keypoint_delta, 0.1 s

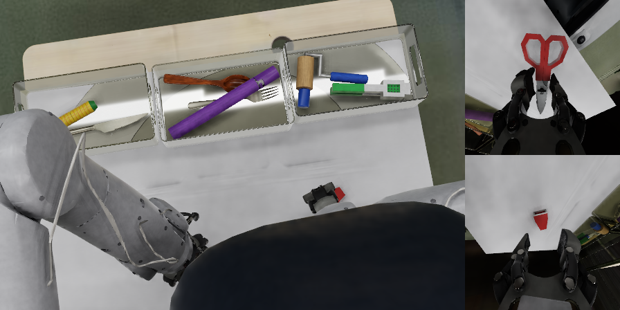R 172 1034 67, 5 96 26, -47 -21 86, 58. L -69 1049 -41, 21 96 -20, -59 -4 -80, 28. Camera 1117, 0 99 16, 100 0 0

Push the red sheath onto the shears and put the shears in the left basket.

R489505507521496492509504497 L499500500515501522483499477
